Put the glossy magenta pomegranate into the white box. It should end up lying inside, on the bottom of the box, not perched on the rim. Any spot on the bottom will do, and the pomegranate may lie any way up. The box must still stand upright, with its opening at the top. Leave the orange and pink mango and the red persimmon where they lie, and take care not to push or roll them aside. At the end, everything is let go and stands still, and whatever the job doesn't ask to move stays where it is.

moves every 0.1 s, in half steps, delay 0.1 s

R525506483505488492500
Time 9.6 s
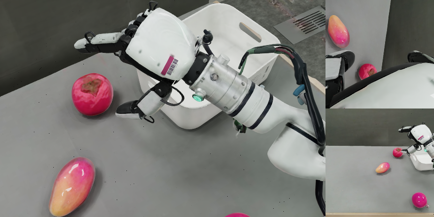C552 R477625366419558510452426547094e591631309

R548512466511474483500
R537508479510482488500
R539510480511482486500
R551516468510476480500
R537510479509482486500
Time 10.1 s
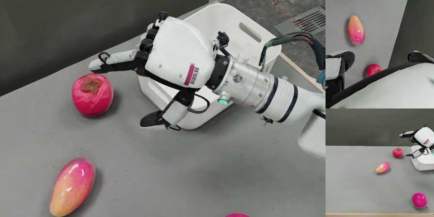C552 R488628358427568499435431531094e600620314

R537510479510480488500
R550518470511474483500
R537514479510482485500
R537514479510482485500
R549518467511474483500
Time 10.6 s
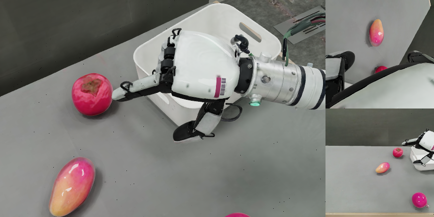C552 R497631352436576493424437515094e607608318

R537514476509480486500
R537516479509480486500
R550522470512474481500
R537516479509482486500
R536516478509482486500
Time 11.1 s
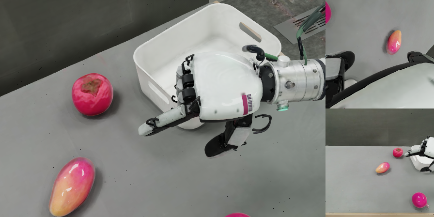C552 R507636345448585488415447494094e608599321

R547522471511474483500
R536516478507480488500
R534516479507480488500
R545526470509474482500
R534520476507482485500
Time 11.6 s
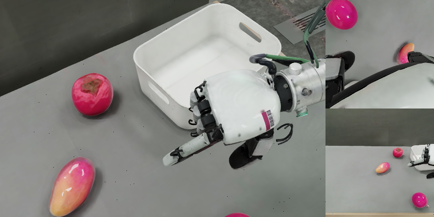C552 R518642338463592486412460473094e608594323

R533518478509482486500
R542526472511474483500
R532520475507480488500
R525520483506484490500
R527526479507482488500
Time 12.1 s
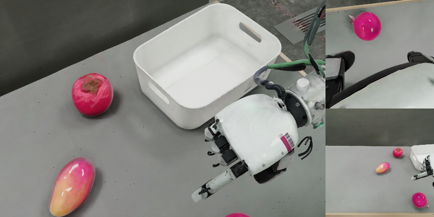C552 R526647333475596488414472457094e607590325

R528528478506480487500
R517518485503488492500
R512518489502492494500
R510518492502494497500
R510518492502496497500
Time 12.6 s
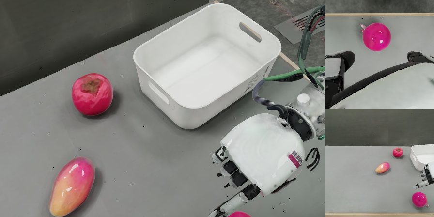C552 R530653329483598489418480446094e606587327

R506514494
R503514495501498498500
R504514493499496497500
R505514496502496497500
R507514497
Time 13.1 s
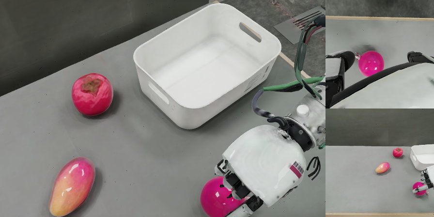C552 R532656328485598490419482444094e605586328

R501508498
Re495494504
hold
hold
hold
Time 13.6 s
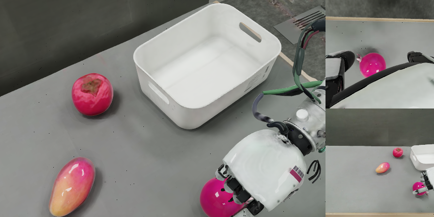C552 R532657327486598490419483444094e602583330

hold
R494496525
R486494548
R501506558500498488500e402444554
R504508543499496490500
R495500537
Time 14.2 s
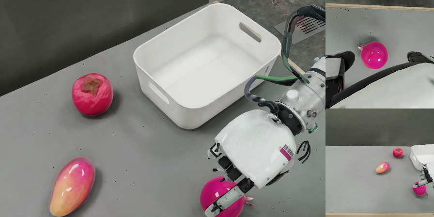C552 R529656336485598489419482444094e590575337

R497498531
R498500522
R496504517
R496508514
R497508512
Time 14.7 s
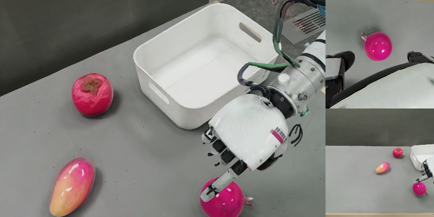C552 R528656342486598490419482444094e582577340

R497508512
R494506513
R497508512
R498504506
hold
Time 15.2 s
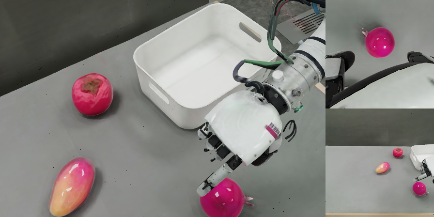C552 R527658345486598490419483444094e578580342

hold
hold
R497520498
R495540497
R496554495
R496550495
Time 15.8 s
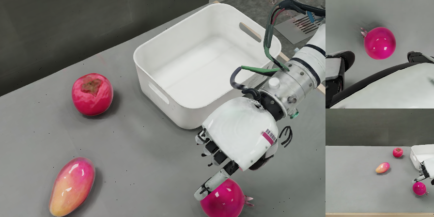C552 R526664344485598490419482444094e575583342

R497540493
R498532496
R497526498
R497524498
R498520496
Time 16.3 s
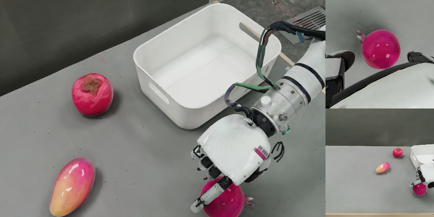C552 R525672343486598490419482444094e571590342

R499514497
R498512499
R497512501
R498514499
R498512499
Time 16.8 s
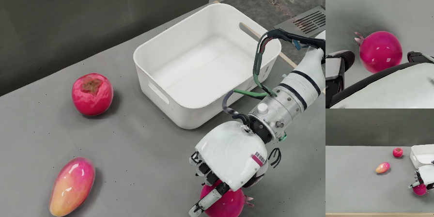C552 R524675343486598490419482444094e570594342

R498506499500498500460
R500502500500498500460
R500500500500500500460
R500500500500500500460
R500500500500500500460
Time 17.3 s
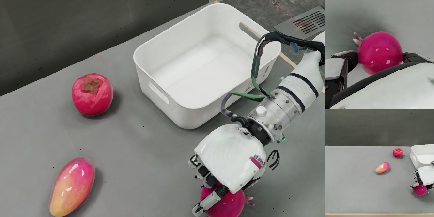C552 R524676343486598489420482443076e569595341

R502502501500500500460
hold
hold
hold
hold
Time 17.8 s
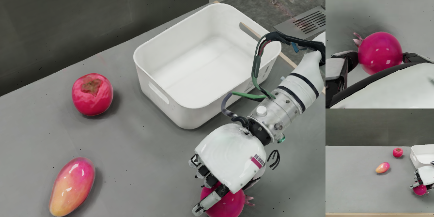C552 R524676343486598489420482443076e571593341

R499474502
R500450504
R496428514499518502490
R496424521500534500490
R492424531501542503490
R490428539500542504490
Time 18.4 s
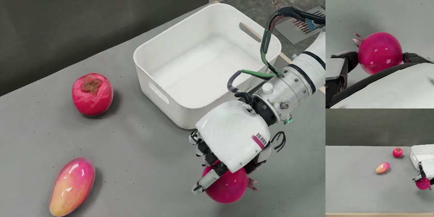C552 R524661347487599492411485458076e582580340

R489436550501542506490
R487444554501540506490
R486464536501526506490
R482468543502524508490
R488468552501532503490
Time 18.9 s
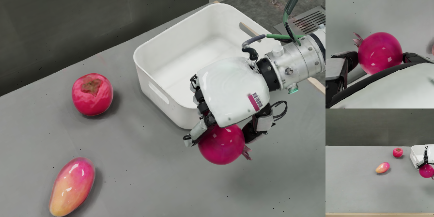C552 R523650358485599496402485484076e601581331

R488472545504526505490e533564471
R481466552507528511490
R491478556501532503490
R493484545501524503490
R490486546501524503490
